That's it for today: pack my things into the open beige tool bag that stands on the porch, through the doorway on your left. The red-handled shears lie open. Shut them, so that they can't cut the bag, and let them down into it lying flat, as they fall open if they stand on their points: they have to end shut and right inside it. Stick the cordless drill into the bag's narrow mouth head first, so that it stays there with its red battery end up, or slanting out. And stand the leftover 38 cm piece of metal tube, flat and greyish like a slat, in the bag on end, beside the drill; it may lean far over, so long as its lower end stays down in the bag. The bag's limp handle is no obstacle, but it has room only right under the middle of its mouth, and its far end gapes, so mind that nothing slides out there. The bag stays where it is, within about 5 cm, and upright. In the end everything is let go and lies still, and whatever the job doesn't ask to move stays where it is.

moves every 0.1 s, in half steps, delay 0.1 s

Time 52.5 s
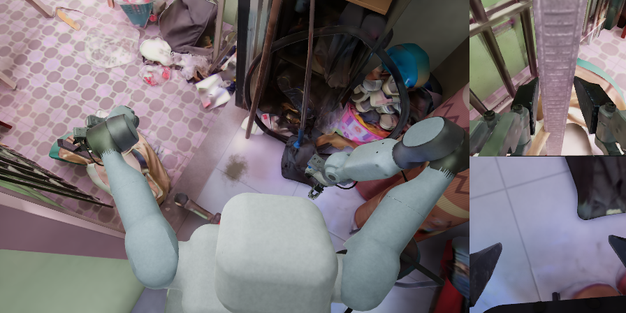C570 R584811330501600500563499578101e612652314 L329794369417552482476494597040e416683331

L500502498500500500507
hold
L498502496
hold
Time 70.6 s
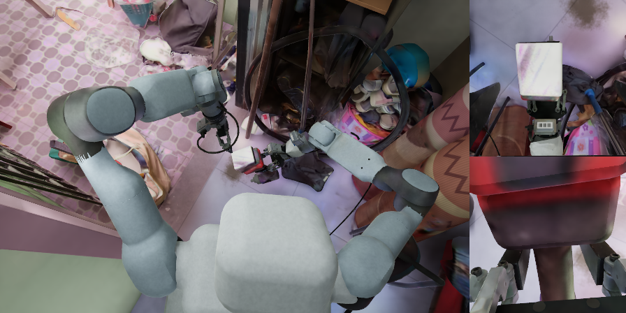C570 R518794349423561480484512598048e625711299 L495749358527595485486519597101e431620314

R476474505494504506490 L524508493500500492500
R474472505496504508490 L520506495500500494500
R474472503496502508490 L518504497500500494500
R474474503496502508490 L514504497
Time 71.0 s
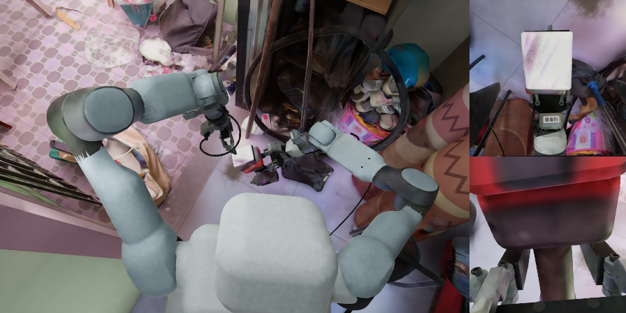C570 R518794349422560479487518598048e625711299 L499751357531594485487519597101e430622315

R476472505498502506490 L512504497498500494500
R476472505498502506490 L512502497
R474470505498502508490 L510502498500500496500
R474470505500502508490 L510500500
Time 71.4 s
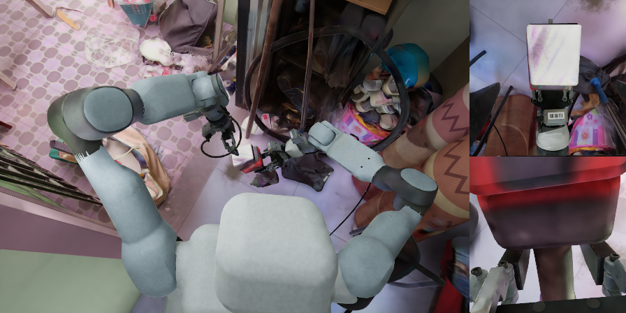C570 R518794349422559479490521597048e624712299 L501751357534593485487520597101e429623316

R476472505502500508490 L506500498
R476470505502498508490 L504500500
R476470503502498508490
R476470505504498508490
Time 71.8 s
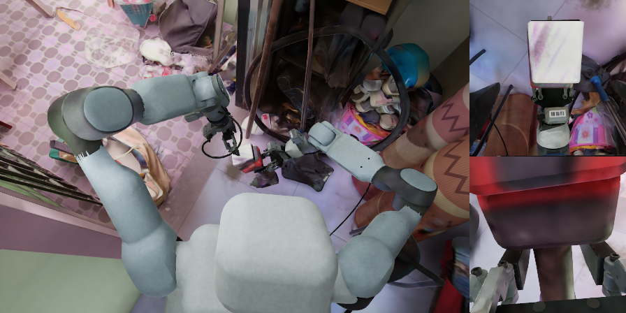C570 R517794348422558479491522597048e624712299 L502752356535593485488520597101e429623316

R482476503504498506490
R490486502
R494492502
R496496502
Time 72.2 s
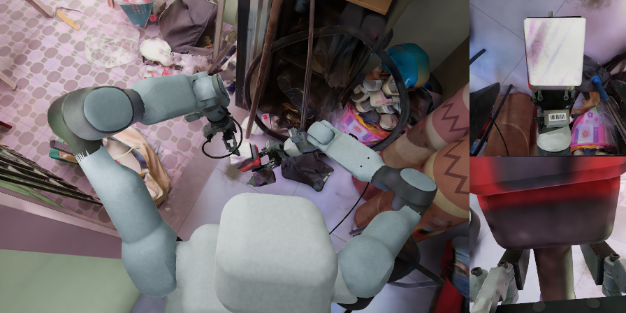C570 R515791349420557479489521597048e624712299 L502752356535593485488520597101e429623316

R498496502
hold
hold
hold
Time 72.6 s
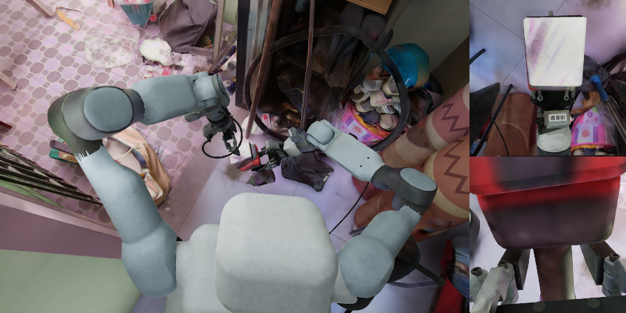C570 R515791349420556479489521597048e624712299 L502751357535593485488520597101e430624317

hold
L518524497
L534550494500500498500
L539558488
L524540491
L518532493
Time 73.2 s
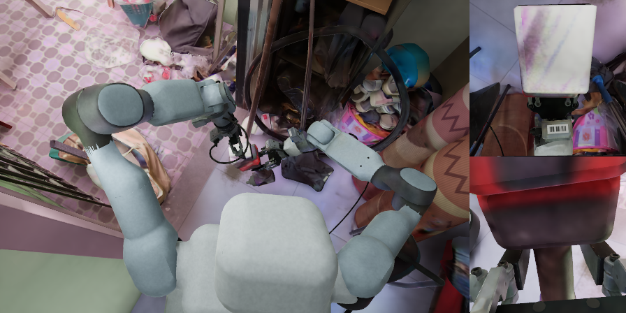C570 R515790349420556479489521597048e624712299 L508760356536592485488520597101e433628321

L514532495
L512532491
L510526494
L508520496
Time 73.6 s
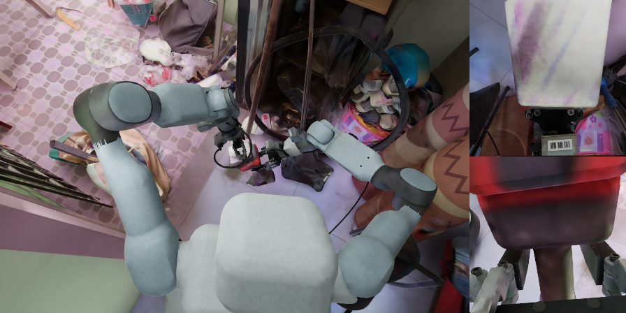C570 R515790349420556479489521597048e624712299 L511766355536592485488520597101e435631325

L506516496e492518510
L506514496e490518510
L504514496
L504516496
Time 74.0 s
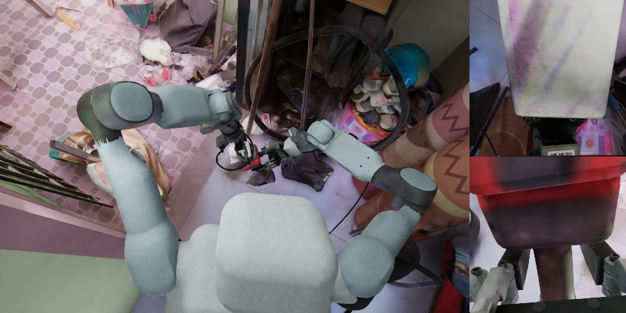C570 R515790349420556479489521597048e624712299 L512769354536592485488520597101e435634326

L502514498
L502508498502502500460
L500502500502502500460
L500502496500502502460
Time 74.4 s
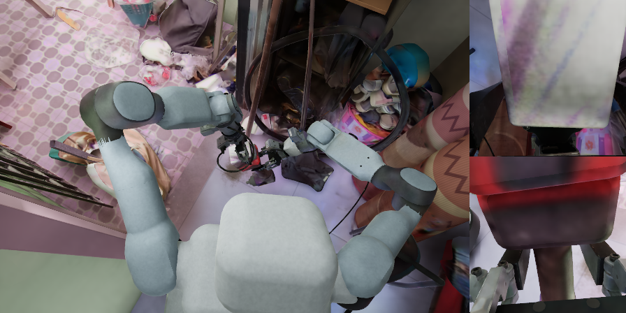C570 R515791349420556479489521597048e624712299 L513771354536592486488520597085e435636327

L498502500500500502460
L498502500500500500460e494504502
L498500500500500500460
hold
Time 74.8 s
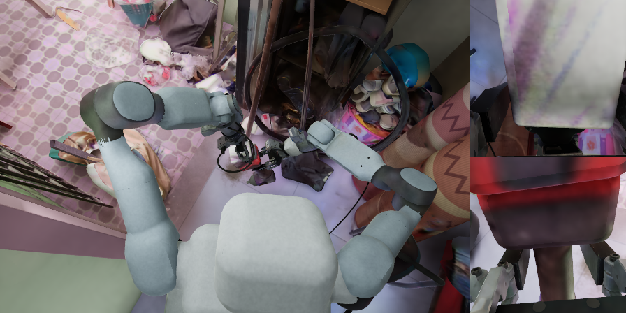C570 R515791349420556479489521597048e624712299 L513771354536592485488520597078e435636327

hold
hold
hold
R498500498500500500525
R498500498500500500525
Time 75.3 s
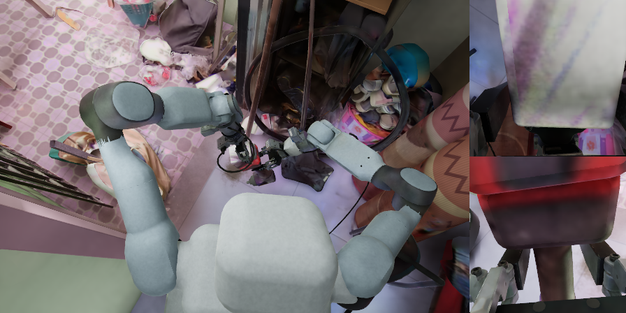C570 R515790349420556479489521597048e624712299 L513771354536592485488520597078e435636327

R500504498500500498522
R500500500500500500508 L500500500500500500490
hold
hold
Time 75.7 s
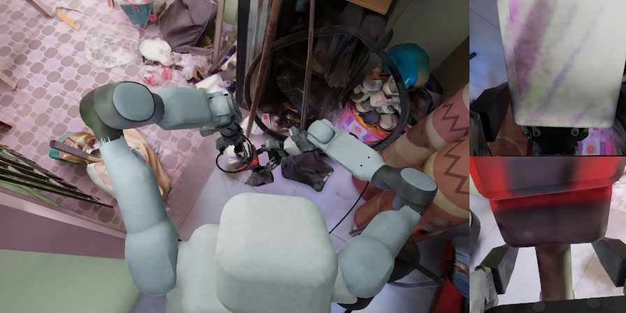C570 R514789349420556479489520597070e624712299 L511772354534593485488520597078e435636328

hold
hold
R526498505500502500519 L474486507504486504490
R552494508500502500519 L447470512508474508490
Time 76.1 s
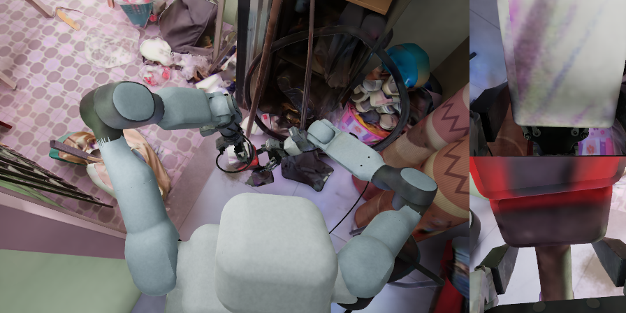C570 R514788349419555479488520597073e624711299 L511772354534593486486520597078e434636327

R556508509500502494513 L451472512506480506490
R564518495498502492506 L457468512506478506490
R567508481498502492500 L452464508506470508490
R557514489498504492500 L466472506506480504490
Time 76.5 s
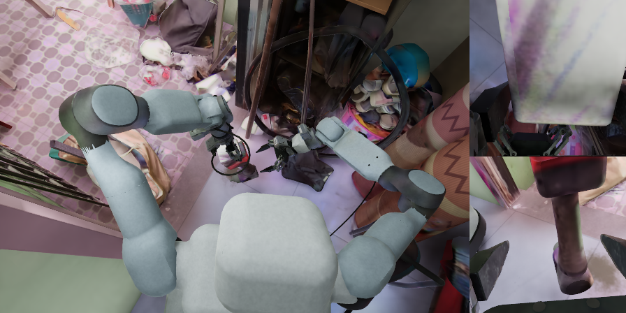C570 R522784350418553479487519597090e628709296 L500768356529595496467514594078e428630321

R549506478498502494500 L467472513506480504490e497464470
R556496464498500494500 L461468510504470506490e504454462
R551506476498502494500 L447462520508466510490
R524518491498502494500 L445464526510464510490
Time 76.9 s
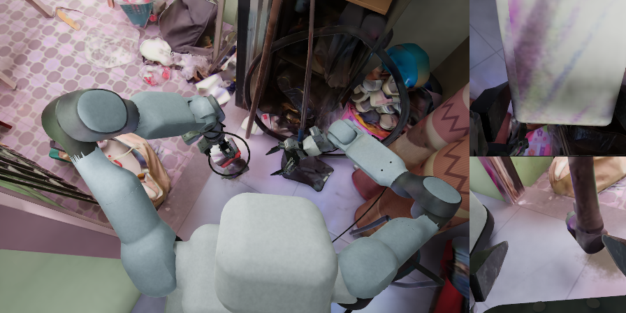C570 R530780346418553479487519597091e633705291 L491763358524597504449509586078e426623315

R514524495498502494500e502492502 L453464522508464506490
R516526495498502494500 L455466520506464506490e520456463
R518526495498502492500 L453466526506464506490e532452463
R518526497498502492500 L451464532508464508490
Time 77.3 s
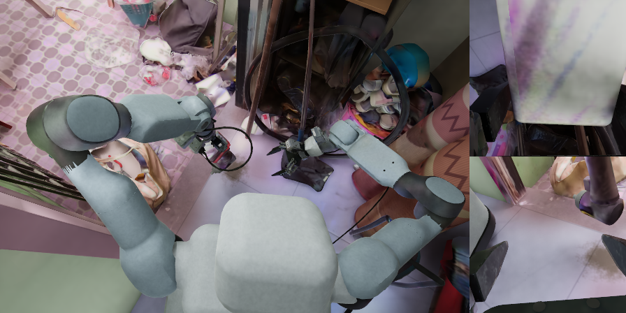C570 R531779345418554479487519597091e634704290 L481758361516598513428503569078e426617308

R512520497 L446464536510464508490
R508514498 L448466534508464506490
R504508500 L446468534506464504490
L442468537506464504490e521476477
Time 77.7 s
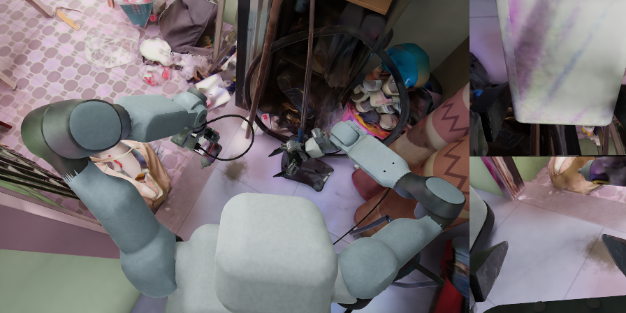C570 R532782345419555479488520597091e634704290 L470753366507598519412497547078e430611303

L436466543508462506490e523478479
L432466547508462506490
L428468545508464506490
L428468543506466506490
